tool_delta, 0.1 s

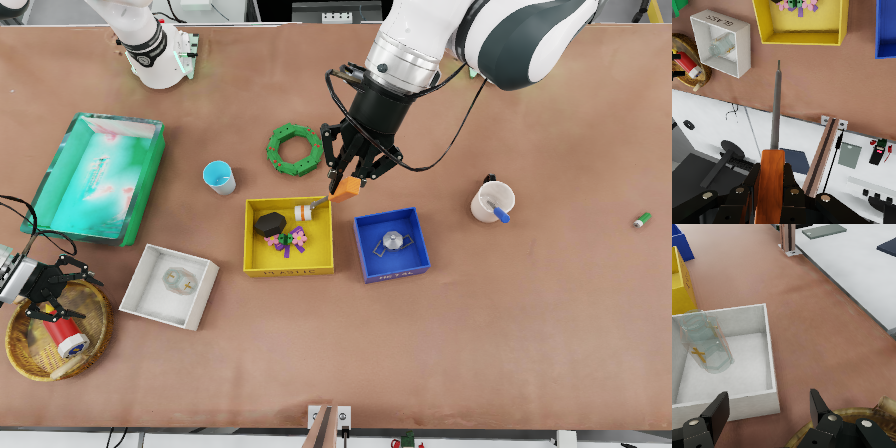R -560 902 131, 70 66 -26, -37 3 -93, 72. L 1 580 261, -39 74 -54, 91 39 -11, 21. Camera 1039, -1 95 32, 100 1 0

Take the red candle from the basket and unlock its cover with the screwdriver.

R480523469489494512499 L500500500500500500479
